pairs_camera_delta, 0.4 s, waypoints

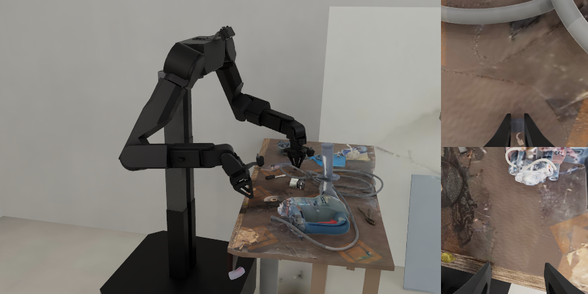R 104 162 1566, 50 80 31, 4 34 -94, 45. L 349 93 2019, 5 96 26, -85 18 -50, 11. Base. Camera 792, 0 -94 -34

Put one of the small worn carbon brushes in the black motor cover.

R: rotation rx=+0.0 ry=+0.0 rz=-0.1 grip=+1 | L: position x=-7 y=-37 z=-1 rotation rx=-1.1 ry=-2.2 rz=+0.2 grip=-5 | base forward=+0 left=+0 turn_left=+0.0
